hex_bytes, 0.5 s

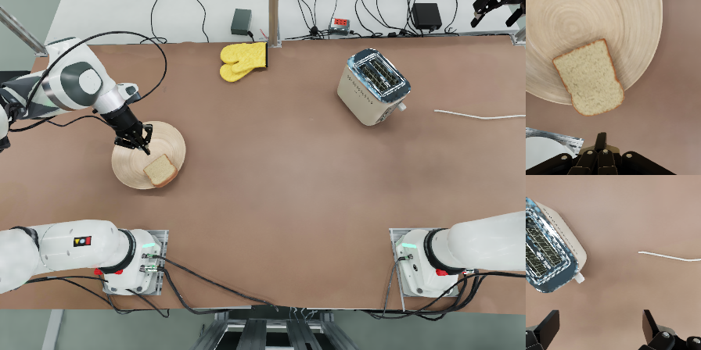R 606 511 597, 3 100 -6, 100 -3 -5, 88. L -412 738 337, 20 90 -38, 92 -5 38, 0. Camera 935, -3 95 32, 100 3 0

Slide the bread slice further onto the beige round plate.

8008008008008008000008008028018058047FBFFF
